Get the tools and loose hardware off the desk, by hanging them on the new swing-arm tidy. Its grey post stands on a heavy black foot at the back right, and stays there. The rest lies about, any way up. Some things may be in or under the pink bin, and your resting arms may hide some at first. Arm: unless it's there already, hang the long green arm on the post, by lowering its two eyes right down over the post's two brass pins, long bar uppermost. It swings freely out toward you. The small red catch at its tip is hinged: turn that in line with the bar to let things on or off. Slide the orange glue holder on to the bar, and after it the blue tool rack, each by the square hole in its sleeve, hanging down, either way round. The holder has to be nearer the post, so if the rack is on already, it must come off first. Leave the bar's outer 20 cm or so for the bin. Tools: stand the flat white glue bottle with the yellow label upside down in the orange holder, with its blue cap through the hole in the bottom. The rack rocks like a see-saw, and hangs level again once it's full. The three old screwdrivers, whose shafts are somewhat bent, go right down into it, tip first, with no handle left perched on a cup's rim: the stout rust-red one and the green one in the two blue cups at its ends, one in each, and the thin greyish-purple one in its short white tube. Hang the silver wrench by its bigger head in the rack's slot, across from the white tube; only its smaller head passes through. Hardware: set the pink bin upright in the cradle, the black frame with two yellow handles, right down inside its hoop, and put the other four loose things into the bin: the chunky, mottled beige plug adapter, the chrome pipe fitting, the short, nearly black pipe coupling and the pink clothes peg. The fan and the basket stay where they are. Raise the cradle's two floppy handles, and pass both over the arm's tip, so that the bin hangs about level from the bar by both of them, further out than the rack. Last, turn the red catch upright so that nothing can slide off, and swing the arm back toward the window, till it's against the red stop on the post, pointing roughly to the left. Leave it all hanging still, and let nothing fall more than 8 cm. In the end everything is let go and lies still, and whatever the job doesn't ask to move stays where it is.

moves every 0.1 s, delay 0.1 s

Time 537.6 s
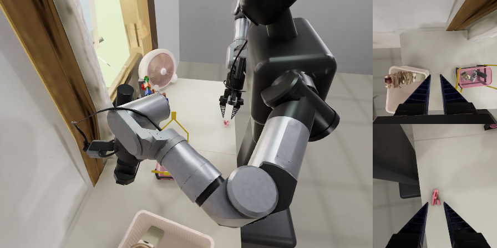C545 R558696457490591459403500524041e573582528 L457644336469595504512500599026e526586294

R499517492
R498517494
R498512496
R498508498
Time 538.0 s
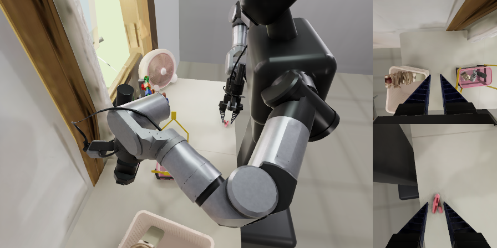C545 R558703454490591459403501524041e571589527 L457644336469595504512500599026e526586294

R498504499500499500460
R499501500500499500460
R499500501501500501473e505501501
R500500501501500501483e506502501
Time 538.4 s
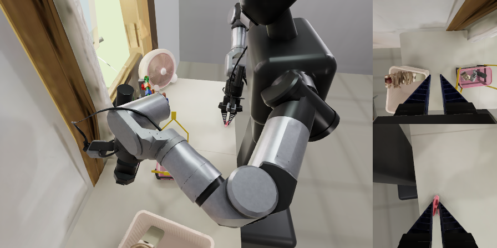C545 R557703454490591459403500523017e570591526 L457644336469595504512500599026e526586294

R500500500500500500483
R499500500500500500483
R495490495500498497490
R491481491501496494490
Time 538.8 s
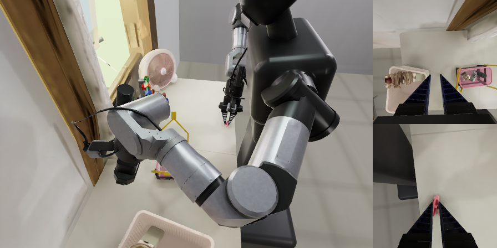C545 R558703453492591459403502523017e569591526 L457644336469595504512500599026e526586294

R482481482501494493490
R479486476501492491490
R476487474501491491490
R474488477502492493490e460506480
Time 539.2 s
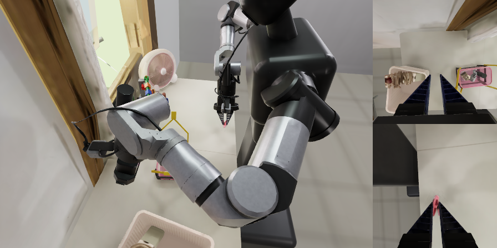C545 R551696444511591461402517513017e553590521 L457644336469595504512500599026e526586294

R474488477502494494490e467507480
R474488476501495495490
R473488477501495497490
R474488477501496497490
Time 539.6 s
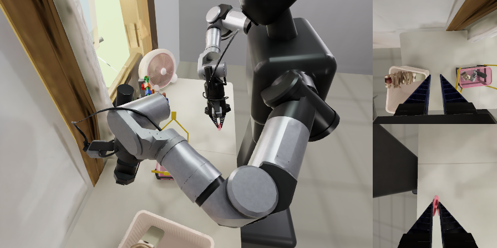C545 R543691435523591464404526505017e539592512 L457644336469595504512500599026e526586294

R474488476501497498490
R473488477501498499490
R474488477500498499490
R474488477
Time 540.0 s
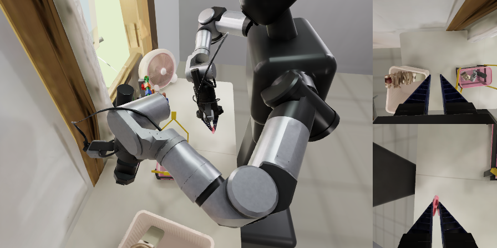C545 R533686425528590466405530501017e528592502 L457644336469595504512500599026e526586294

R473489477500499501490
R473489476501499502490
R473489476501501504490
R473489477500501504490e491504482
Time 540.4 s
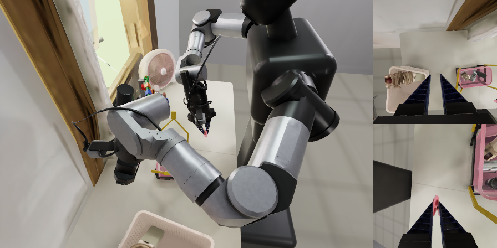C545 R524682417526591467404528500017e523591495 L457644336469595504512500599026e526586294

R473491478499501505490e492505484
R473492477499503506490
R472492478500503507490
R471492478500503508490
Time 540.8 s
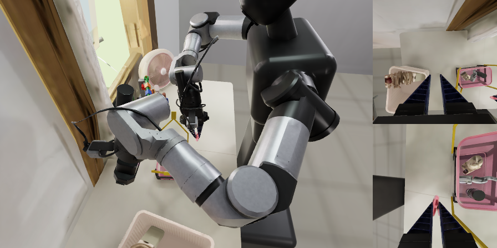C545 R514678408519592466402521503017e519592487 L457644336469595504512500599026e526586294

R470494479499504510490
R470495479499505511490
R470498480499505511490
R470500481499505512490
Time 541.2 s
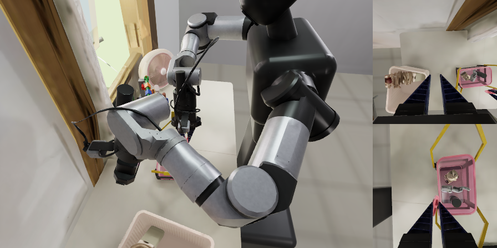C545 R500676398501594465401505510017e516590480 L457644336469595504512500599026e526586294

R470502483500507514490
R470504484500507515490e499511485
R471507486500507515490e501517487
R471510488499508515490
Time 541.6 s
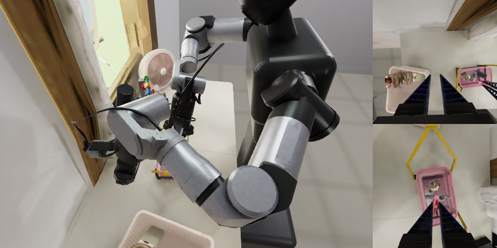C545 R488677392479592466403485519017e514593474 L457644336469595504512500599026e526586294

R477517492499506512490
R483523496500505509490
R492516499500503505490
R499515500
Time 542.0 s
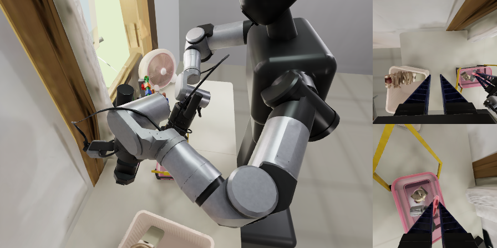C545 R479684389461586468409469528017e516600469 L457644336469595504512500599026e526586294

R499517500
R500519501
R500515501
R501511502
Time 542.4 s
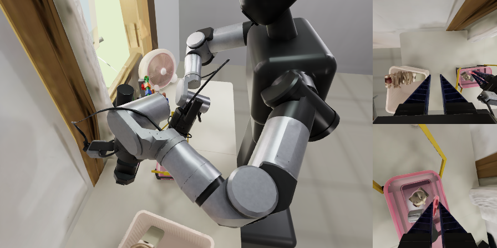C545 R478690388460585466409469528017e517603468 L457644336469595504512500599026e526586294

R502510504
R502512504
R502512504
R502511505
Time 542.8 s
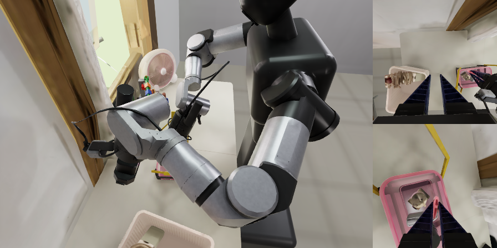C545 R478692388460585466409469528016e517605468 L457644336469595504512500599026e526586294

R501511505
R500509503501500499492
R500506501
R500504500
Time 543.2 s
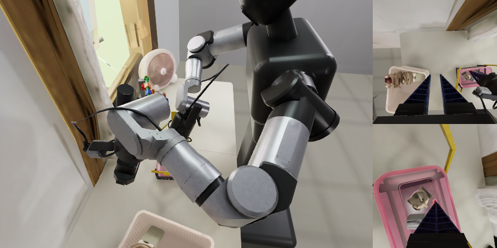C545 R478696389461586467409469528000e518606467 L457644336469595504512500599026e526586294

R500502500e503505500
hold
hold
hold
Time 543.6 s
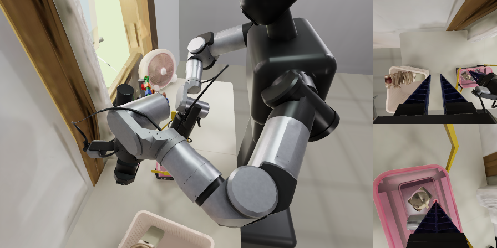C545 R479696389462586467409470527000e518607467 L457644336469595504512500599026e527586294

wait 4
R500487500 L508504509504501497500
R500473500 L516509518509502496500
R499465498 L521510522512503496500
R500466498 L523508520512503495500
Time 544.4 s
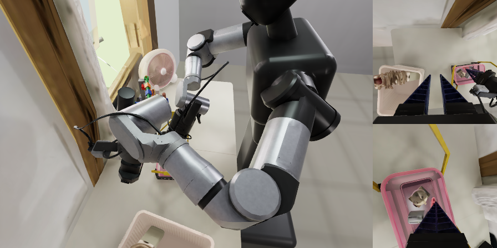C545 R478688389461587468409470528000e517603469 L463647342474595516515488598026e529587292

R505468501498504497500 L524504518513502496505
R509469504496507494500 L526501517514501496505
R511470508494509492500e502494518 L528499512515499496508
R512472511494512491500e504497520 L528497508516497497505
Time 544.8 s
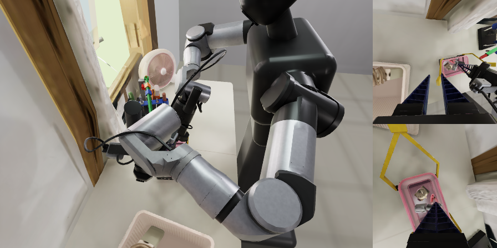C545 R481677391464588468409476535000e516598473 L472647349479592533515469594031e537587288

R512476515494513489514 L529501500515495498505
R511477518494512489505 L529505495514494498500e546508488
R508480524494512490500 L527512489511493499500e546519492
R508482525494512490500 L523516486510492500500
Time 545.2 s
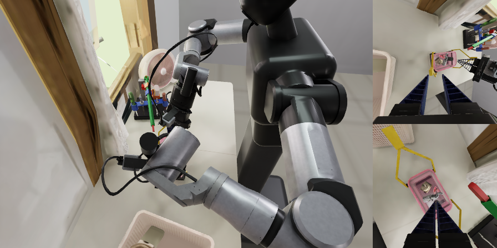C545 R485667398472590466415494553004e518596482 L483648349479583551508449586037e552588283

R507484527495513490509 L514510491505495500500
R505485527496512490509 L504503498
R503492516493526486513
R500497505490541483509
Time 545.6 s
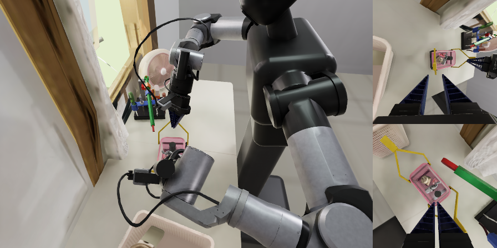C545 R488661409479591464430512571010e522594492 L488652346476580555503444583037e562593282

R501500500490545482512e508522501
R501500499490545482508e508524500
R501500498489544482512
R499500500490544483508
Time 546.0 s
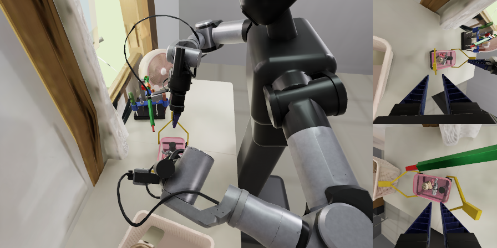C545 R488661409480591464504537593027e525601493 L488652346476580555503444583037e562593282

R500500500490544483511
R501500500490544482508
R501500499490544482512e512524498
R501499499490544483508e514526496
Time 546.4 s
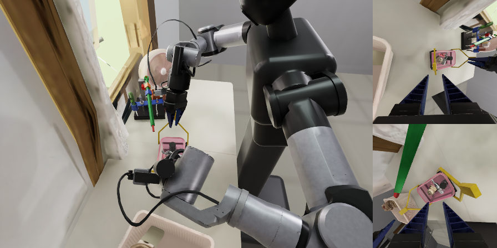C545 R488661410479591465570539560042e529607495 L488652346476580555503444583037e562593282

R503495510492530486505
R503490522495515490500
R501489529497512490500
R501490528497512490500
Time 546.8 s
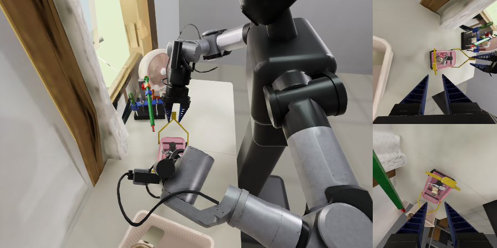C545 R489658417485592463591527531046e534611498 L488652346476580555503444583037e562593282

R499491528498513490500
R499491526498512490500
R498494516499507494500
R498495514499507495500
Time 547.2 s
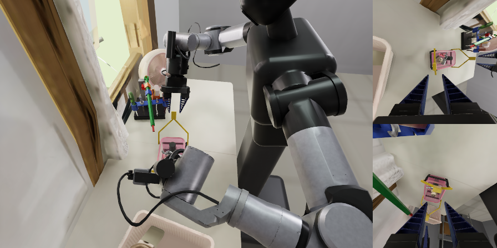C545 R489655427491592463597516515046e536608503 L488652346476580555503444583037e562593282

R499494514499507494500
R498494515500507494500
R499496509500505496500
R498495507499505497500
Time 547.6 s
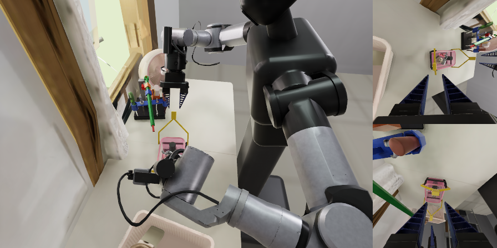C545 R489654431495593463599509507046e537607504 L488652346476580555503444583037e562593282

R499495506499505496500
R498496506500504496500
R498496505500503497500
R498496505500504497500
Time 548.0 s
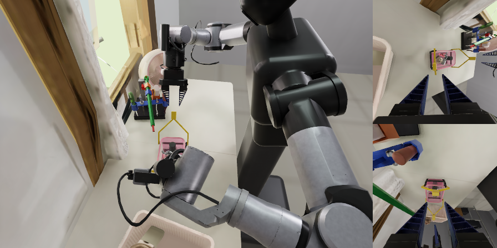C545 R489652433497592462600504501046e537605505 L488652346476580555503444583037e562593282

R499496506500504497500e500490506
R499496505499503498500e500489506
R499498503
hold
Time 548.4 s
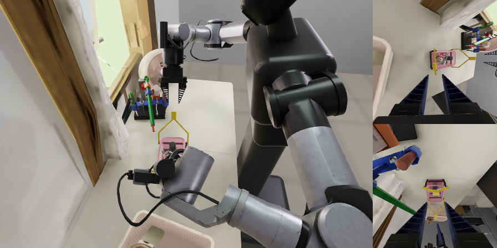C545 R488651435499592461600500497046e537603507 L488652346476580555503444583037e562593282

hold
hold
R501510495 L498509505
R501519492 L496517510
R503516494 L498513508
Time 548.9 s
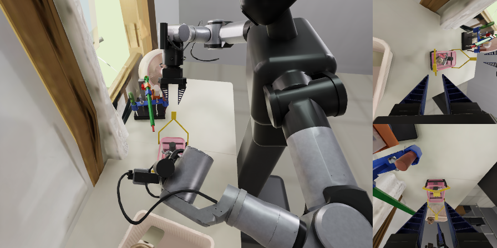C545 R488653434498592461600500496046e537604506 L487654348475580555503444583037e561593282

R501513495 L498510507
R500514494 L496511507
R502514494 L497512507501500499500
R501508497 L498507504
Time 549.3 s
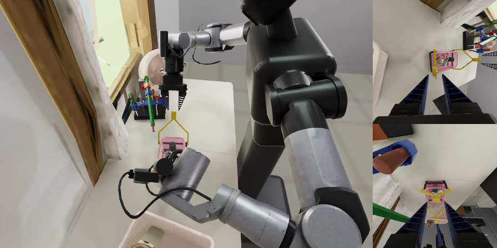C545 R488659432498592461600500496046e537607505 L486659351476580555503444583037e559596283

R500507497 L498506503
R500507497 L497506504
R501507497 L498506504
R500507497 L498505503
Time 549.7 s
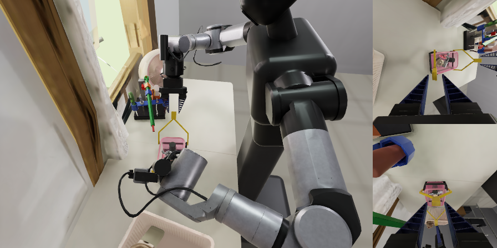C545 R488662431499592461600500496046e538608504 L486661353476580555503444583037e557598284

R500507497 L498505503
R501506497 L498505503
R501505498 L498505502
R500503499500500500460 L499503501501499500463
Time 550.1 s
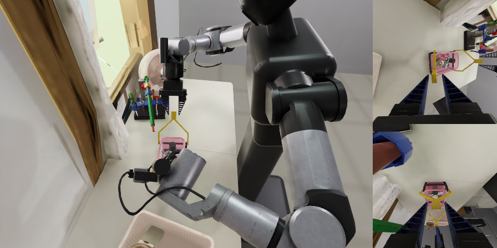C545 R488664430499592461600500496046e538609503 L485663354476580555503444583037e556599285

R500502499500500500460 L499501500501499500463
R500501499500500500468 L500501499500500500477
R500501499500499500479 L500500500500500500488
R500501499500499500478 L500500500500500500488
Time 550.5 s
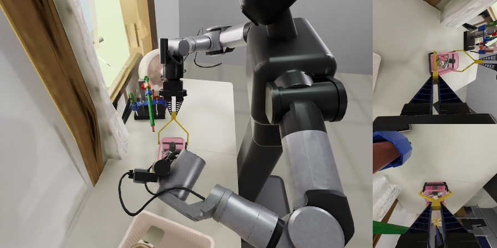C545 R488664430499592461600500496022e538609503 L485664354476580555503443582012e556600285

R501501499500500500478 L500500499500500500488
hold
hold
hold
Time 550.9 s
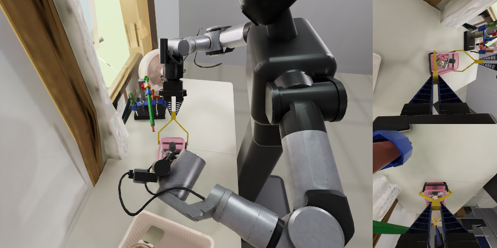C545 R488664430499592462600500496022e537609503 L485664354476580555503444583012e555599285

hold
R500496491 L500496508492500500490
R500491483 L501491516484500500490
R500488476 L503490521482502501490
R501488475 L503492522482502501490
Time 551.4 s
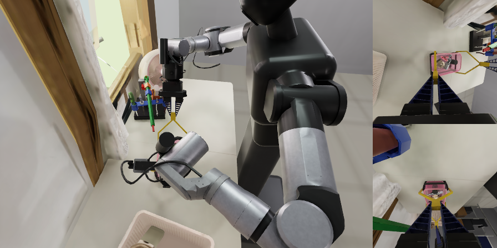C545 R488662425499593462600500495022e535609500 L484661359475588540502460591012e546597287

R500491475 L503493523482502500490
R500492474 L502494525482502500490
R501495475 L502496524482502500490
R501497477 L503497524483502501490
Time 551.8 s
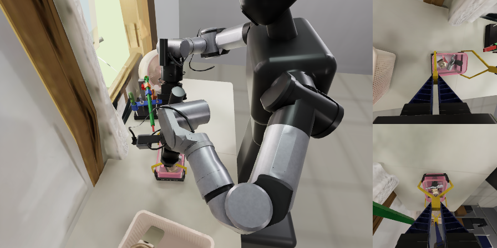C545 R488659415498592462600500496022e530609494 L485658367474596514502486599012e526599299

R500498478 L503499523484501500490
R500500479 L502500522484501500490e459492548
R500497482 L501497519487501500490e467483540
R500494486 L501493515490502500490
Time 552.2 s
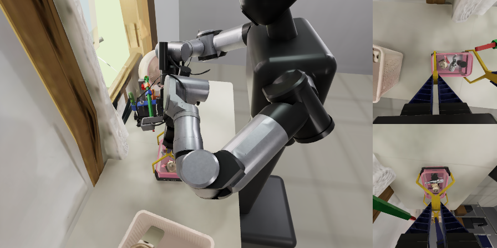C545 R488658408499592462600500496022e527609489 L485658374474596494502506600012e511600315

R499483492 L500483509495501500490
R499472496 L499474505e490471505
R497464496 L498468501e493466500
R497463498 L497466502
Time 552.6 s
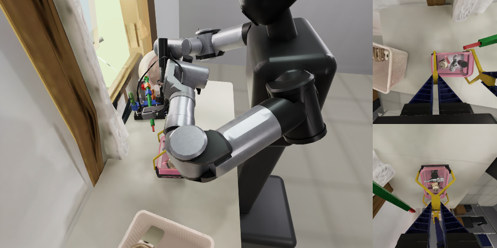C545 R488650406500593462600499496022e523605486 L486649376475596488503514599012e505590321

R497476485499496501490 L500479489501497501490
R496489472499493501490 L503492476501494501490e510479476
R493496466500492500490 L502499470500492501490e514478472
R487497468500491501490 L495499472500491501490
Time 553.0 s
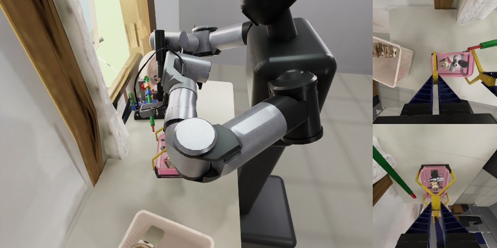C545 R486644397502593462600499504022e518601479 L487643368475596486496513599012e507581316

R482498475499492500490 L490500478500492500490
R481498482499494500490 L488500485500493500490
R483497486500496500490 L488499489501494501490e505483493
R490497491 L493500494501497501490e504480495
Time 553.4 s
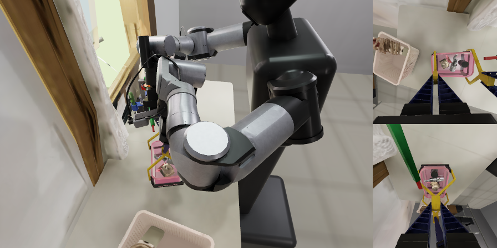C545 R479644389506593463599500515022e514597468 L482643360476596484486513598012e510577310

R491497494499498500490e496488493 L493499497500498500490
R489498496e496487493 L492500498500498500490
R488497496500498500490 L491499498500498500490
R491498496 L493500499500498500490e500488501
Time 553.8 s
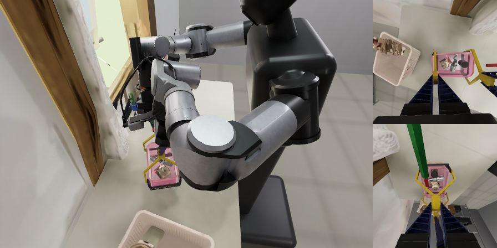C545 R476644388507593463599500517022e513593465 L480643359477596483483513598012e511573309

R493498497499499500490 L495500499e501485501
R494497497 L495499498500498500490
R494497496499499501490 L495499498
R493497496499498501490 L495500498
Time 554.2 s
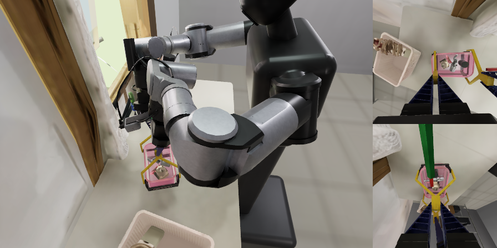C545 R473644387507593463598500519022e512591461 L478643358477596482481513597012e511570310

R494497496e498489493 L496500499500499501490
R497496497e498491497 L498500500e501493501
R498497499 Le501493501
R499498499
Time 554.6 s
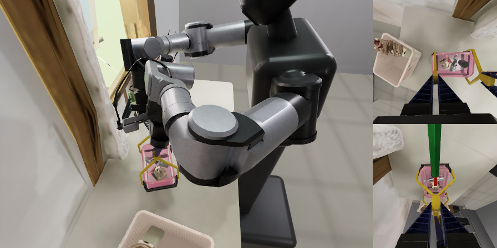C545 R472644386508592463598500520022e512589460 L477643358477596482480514597012e511569310

R499497499
R499497499
R499498499
R499498499
R499497499
R499497498
R499497498
R499497498
R500497498
R500497498
R497498512 L497500514
R494497526 L494500527
R492497532 L492499533
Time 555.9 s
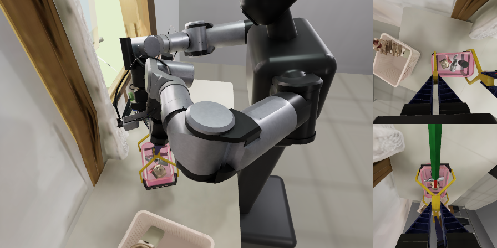C545 R471644392508593463598500520022e512589463 L475643364477596482480513597012e508569315

R492497530 L492499532
R492498531 L492500532
R493497531 L493500532e488493532
R493497531 L493499532e490490533
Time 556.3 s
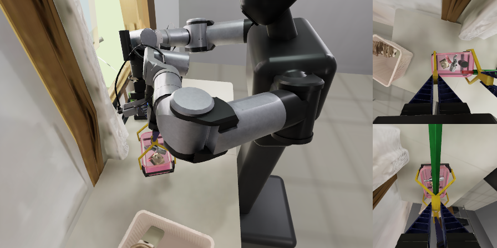C545 R468644406508593463598500520022e513589472 L473643377477596482480513597012e502570328

R492497531 L492499532
R492497531 L492500533
R493497531 L492499532
R493497531 L492499532
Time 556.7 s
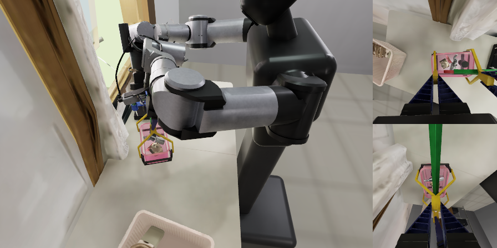C545 R465644419508593463598500520022e515588478 L470643391477596482480513597012e499568341

R492497531 L492499532e499494535
R493498529 L493499530e500493533
R493498528 L492499529
R495499522e501491505 L494502523
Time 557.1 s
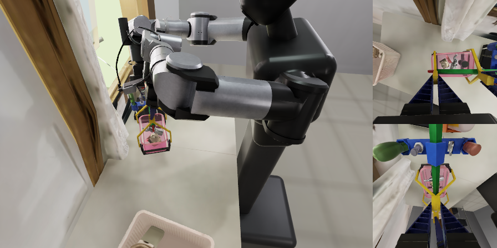C545 R462644432508593463598500521022e516587482 L467643404477596482480513597012e499568354

R496500516e500491503 L495503517
R496504509 L496505510
R498506504 L498507505
R496504500500502500490 L495505501500501499490e501496503
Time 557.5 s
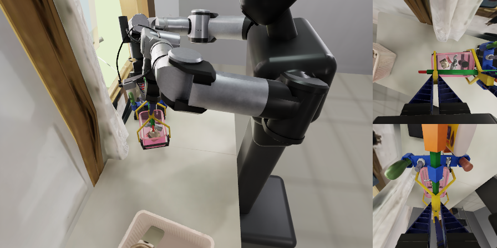C545 R461645437508592463598500520022e516585484 L466644409477596482480513597012e499569360

R494501498500503500490 L491503499500503499490e501495502
R492501498500504500490 L488500498500503500490
R493501498500504500490 L489500498500503500490
R493501498500504500490 L489500499500503500490
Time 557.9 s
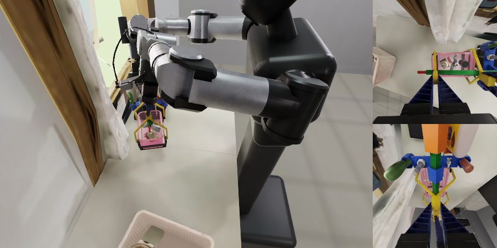C545 R459645437506592462599500516022e516585483 L462645409477596483485513598012e499568361

R492500498500504500490 L489501499500504500490
R493501498500504500490 L489501499501503500490
R495501499500504500490 L491501499501503500490
R495500499 L493501499
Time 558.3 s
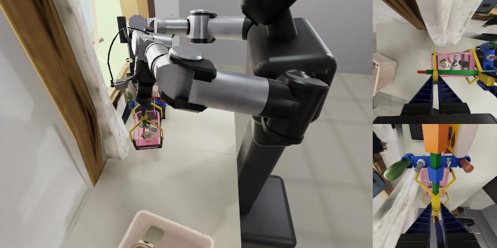C545 R456645436504592462599500510022e515585481 L458645408475596485490513599012e499568361

R497500499 L496501500
R497501499500502500490 L496501500500501500490
R497501499 L495501500500502500490
R496501499500502500490e499495500 L494501499500502500490
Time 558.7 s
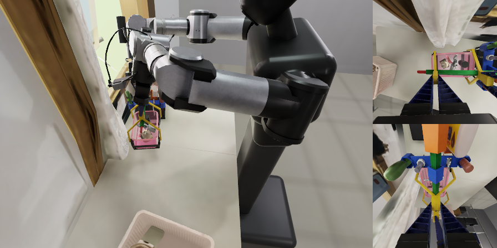C545 R455645436503592462600500507022e515584480 L455645408475596486493513599012e499568361

R497501499e499495500 L495501500
L497501500
hold
hold
